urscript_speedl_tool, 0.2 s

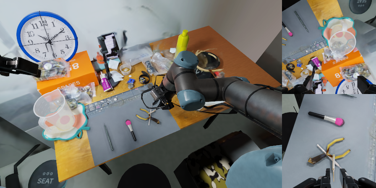R 69 668 405, -26 97 2, -56 -17 81, 22. L -342 340 316, 2 88 47, -100 0 6, 88. Camera 752, -1 82 58, 100 1 0

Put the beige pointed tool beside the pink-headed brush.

speedl(in_tool([-0.001, 0.000, 0.043, -0.01, 0.00, -0.01]), a=5) # right
rq_move(189) # right
speedl(in_tool([0.000, 0.000, 0.000, 0.00, 0.00, 0.00]), a=5) # left
rq_move(0) # left
